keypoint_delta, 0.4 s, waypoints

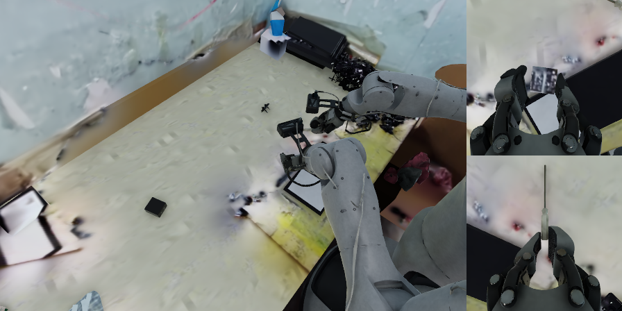R 290 721 628, -52 85 12, 24 1 97, 10. L 183 692 475, -21 82 54, 93 0 36, 39. Camera 754, 0 81 58, 100 0 0

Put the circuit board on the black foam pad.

R503508499508505508503505489 L562500493462501484535502512
